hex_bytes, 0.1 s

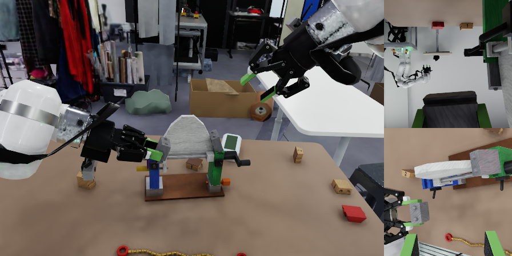R 157 218 585, -58 77 28, 80 60 0, 60. L -66 384 559, 93 35 12, -15 7 99, 44. Camera 593, 3 49 87, 100 -6 0

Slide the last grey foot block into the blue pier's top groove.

7FD85E7AC84B84E8014F08458287FB7EB7FA828F4E
